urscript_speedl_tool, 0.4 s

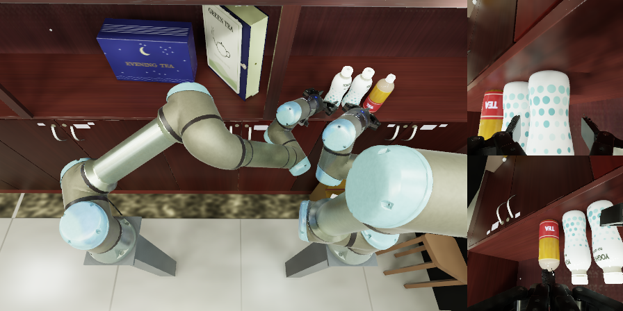R 459 732 570, 60 48 65, -73 0 68, 0. L 401 863 739, 69 41 60, -66 0 75, 72. Camera 947, 1 88 48, 100 -1 0

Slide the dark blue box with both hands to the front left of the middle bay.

speedl(in_tool([0.000, 0.000, 0.000, 0.00, 0.00, 0.00]), a=5) # right
rq_move(254) # right
speedl(in_tool([0.001, 0.001, 0.001, 0.00, 0.00, 0.00]), a=5) # left
rq_move(43) # left
